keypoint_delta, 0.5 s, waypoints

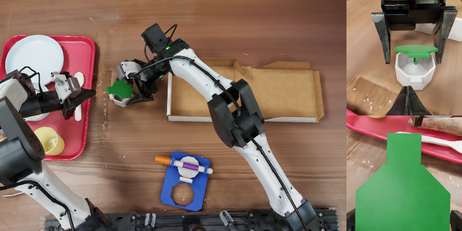R -152 862 339, -79 52 -34, -39 1 92, 81. L -240 817 312, 84 41 36, 39 0 -92, 0. Camera 905, -1 96 29, 100 1 0

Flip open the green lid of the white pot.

R501500500497497504500497495 L505502504500499499500499499
